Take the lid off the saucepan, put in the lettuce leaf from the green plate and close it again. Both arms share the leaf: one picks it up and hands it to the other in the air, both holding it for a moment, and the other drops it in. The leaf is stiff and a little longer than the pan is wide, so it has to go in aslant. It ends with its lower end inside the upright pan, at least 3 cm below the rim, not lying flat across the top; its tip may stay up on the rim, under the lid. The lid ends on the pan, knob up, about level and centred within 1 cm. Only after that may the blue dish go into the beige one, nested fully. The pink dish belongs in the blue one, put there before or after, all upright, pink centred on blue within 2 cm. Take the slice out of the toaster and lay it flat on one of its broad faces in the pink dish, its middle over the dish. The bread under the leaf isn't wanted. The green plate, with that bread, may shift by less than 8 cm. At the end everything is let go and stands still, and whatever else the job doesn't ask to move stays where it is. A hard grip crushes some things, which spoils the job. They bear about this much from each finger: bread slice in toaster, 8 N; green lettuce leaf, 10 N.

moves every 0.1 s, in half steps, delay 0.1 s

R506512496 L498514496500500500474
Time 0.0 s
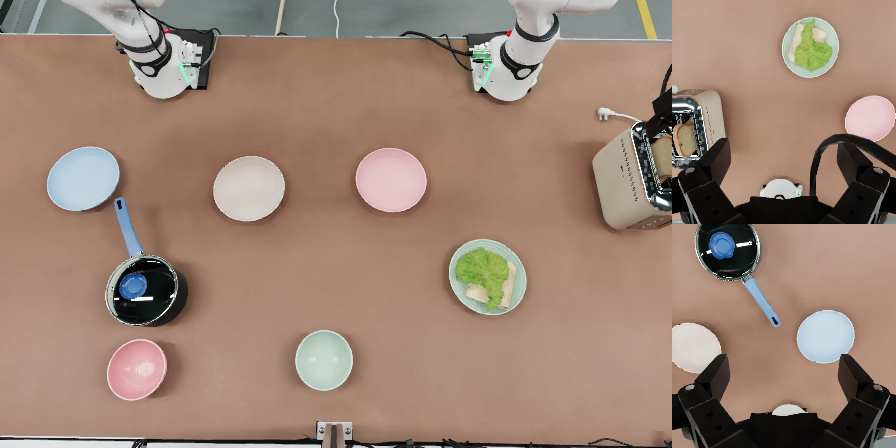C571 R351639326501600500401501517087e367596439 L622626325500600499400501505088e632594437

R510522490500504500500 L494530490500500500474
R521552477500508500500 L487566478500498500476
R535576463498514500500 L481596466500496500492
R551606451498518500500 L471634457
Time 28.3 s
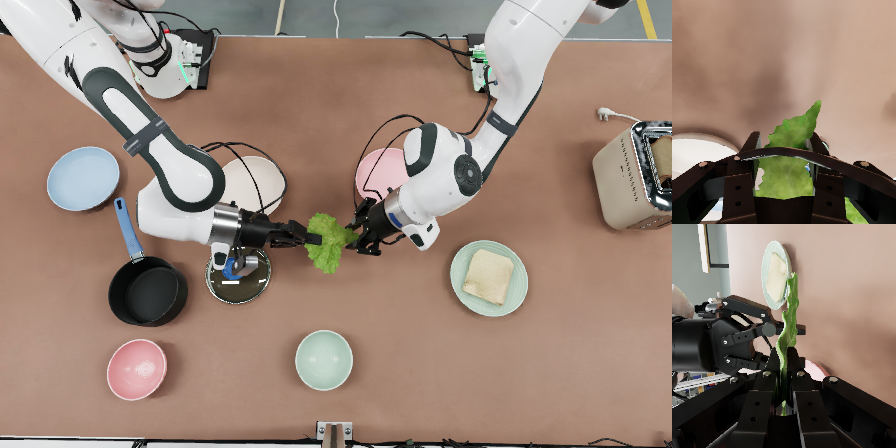C571 R492712313589545497455589498007e378621399 L508728319447585494504496400042e602616406

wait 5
R502500500502500500500
R502500500504502500500
R502500500506504500500
R502500500510506502500
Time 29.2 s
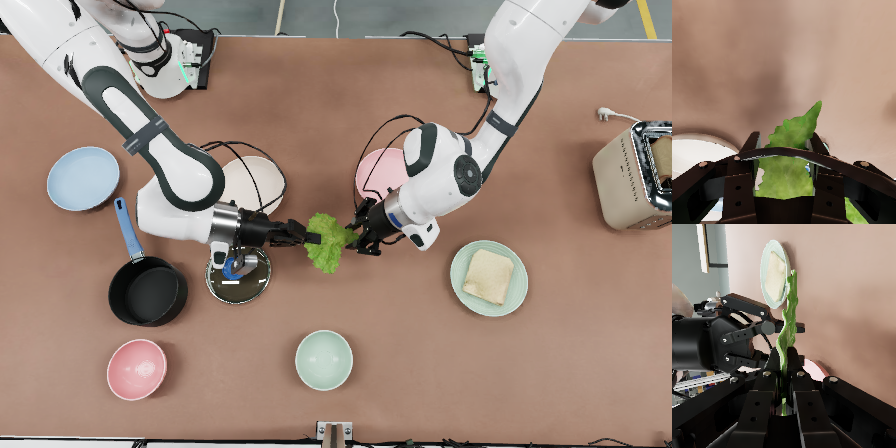C571 R492712314589545497455589498007e378621399 L508728319447585495504496400042e602616406

R502500500510506504500
R500500500510506504500
R500502500510506504500
R500502500508504506500
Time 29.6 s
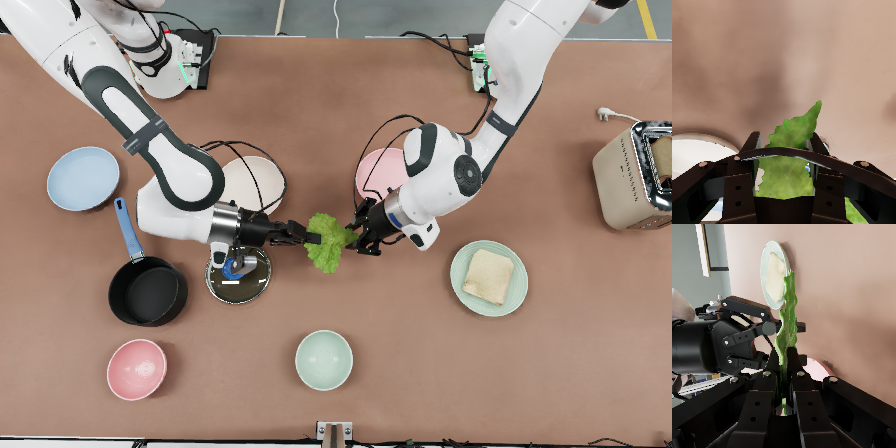C571 R492712314589545497455589503007e378621399 L508728319447585495504496400042e602616406

R500502500506504506500
R500502500504504506500 L500500502500500500523
R500504500502502506500 L500500502500500500523
L504492502500500500523
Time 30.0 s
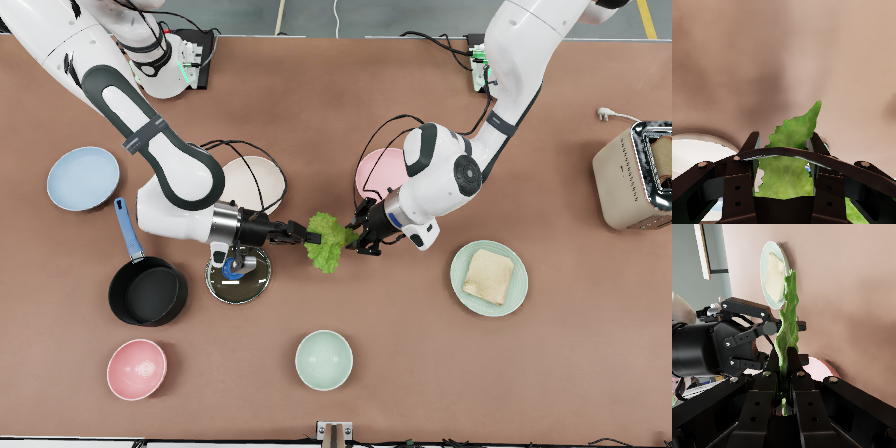C571 R492712314589545497455589506007e378620400 L508728319447585495504496400049e602616406

R500504500 L510484504500500500509
R500506500 L524466505500502500500
R500504500 L538448509500504498500
R490504498 L569436522496518494500
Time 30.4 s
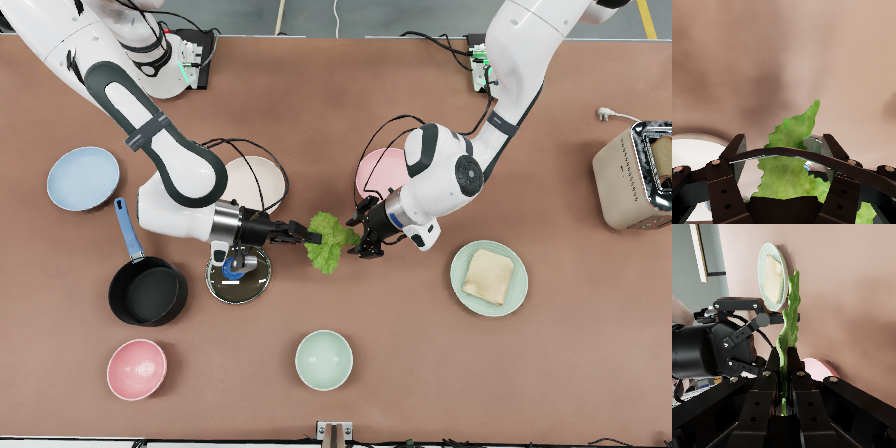C571 R492712314588547496454588507007e379620400 L509727318447585495503496400065e603615406

R482504498 L597430538494530490500
R456504497 L633442557488550482500
R434502498500500500500 L660456570481564474500
R394498497498502498500 L680468580477578469500
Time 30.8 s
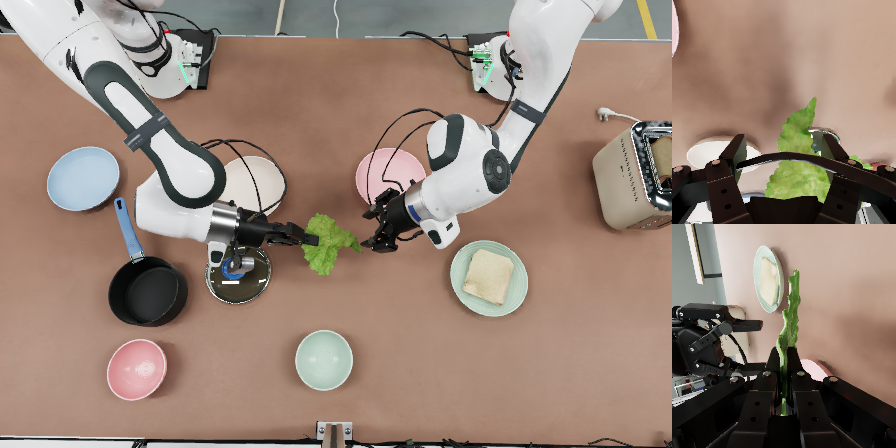C571 R489713313587548495452587507007e379619401 L519719321449586501486492401065e609610411

R362494497496504498500 L686476585475584467500
R332492496494506498500 L688480589473588467500
R316490499492508496500 L688480589473590467500
R312488501492510496500 L688480589473590467500
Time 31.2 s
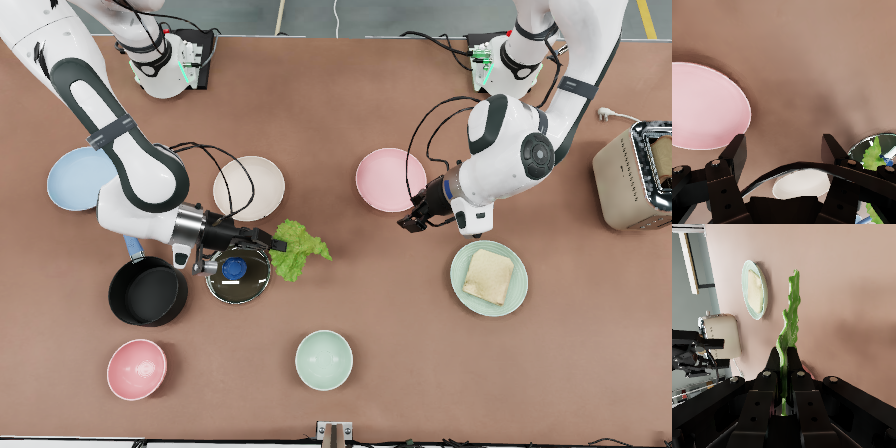C571 R469714310586551491450586510007e372615405 L544716331463592509444485419065e618602420

R314488501490510494500 L688478589473590465500
R320486500490512494500 L688478587471590467500
R324486500490512494500 L686476587471590467500
R328486498488512494500 L670488580473582471500
